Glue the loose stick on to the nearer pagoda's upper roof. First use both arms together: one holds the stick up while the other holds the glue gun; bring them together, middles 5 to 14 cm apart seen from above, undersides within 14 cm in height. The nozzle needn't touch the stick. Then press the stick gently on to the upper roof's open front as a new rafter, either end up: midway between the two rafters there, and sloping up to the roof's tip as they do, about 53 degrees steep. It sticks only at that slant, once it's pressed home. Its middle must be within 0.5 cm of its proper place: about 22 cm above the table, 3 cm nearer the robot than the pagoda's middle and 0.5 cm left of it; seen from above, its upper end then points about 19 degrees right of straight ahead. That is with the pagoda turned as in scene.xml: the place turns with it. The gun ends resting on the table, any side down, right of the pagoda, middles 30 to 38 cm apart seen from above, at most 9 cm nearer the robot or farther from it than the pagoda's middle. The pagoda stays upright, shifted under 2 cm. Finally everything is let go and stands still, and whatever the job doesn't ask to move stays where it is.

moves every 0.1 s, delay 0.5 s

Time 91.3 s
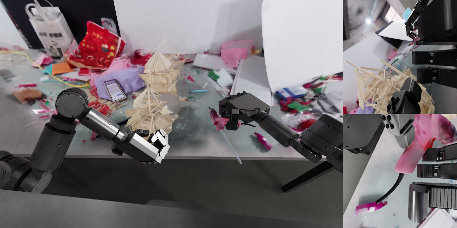C550 R564634352486599495483492402023e643606265 L488625334519520596589538474001e406614289 E505550

R504510509501500497500 L494493504500503499500
R504510509501499497500 L494493504499503499500
R505509509502499496500 L494494504499503499500
R504508507501499497500 L495495503500503499500
R503509505 L494494504500503499500
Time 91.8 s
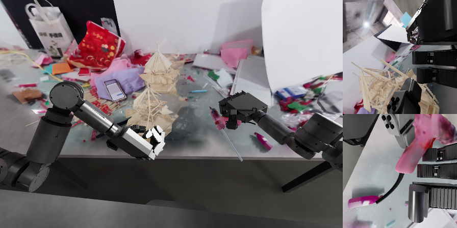C550 R567638357493600497484496401023e643605266 L485622336525520595587537469001e404611292 E505550

R503512505501500499500 L492492505500504499500
R503512506 L492491505500505499500
R502513505 L492491505500504499500
R502512505 L492491505500504499500
R502513503 L493493505499505499500e487487510
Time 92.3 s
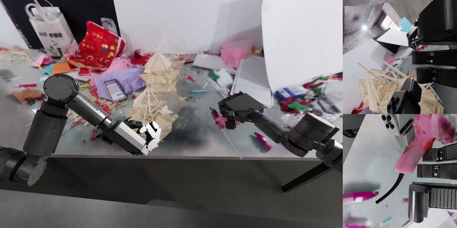C550 R569644362499600500485499401023e642606267 L482618338532520593586535463001e401608295 E505550

R501514501 L494494505499505499500e485486510
R500514500 L494493506500504499500
R500513501 L494493506500504499500
R501511501 L495495504500504499500
R500509500 L497498504
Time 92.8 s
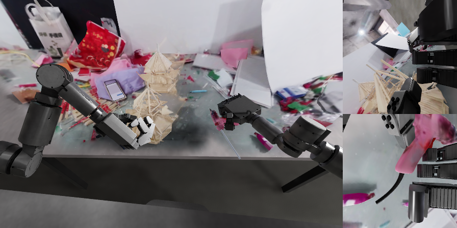C550 R571650364499600500485500401023e640608266 L478614341540520590583533456001e399605299 E505550

R500510500 L499500504e490492503
R500509500 L499500503e489491503
R500508500 L499500503
R500508500 L500500503
R500507500 L500500503
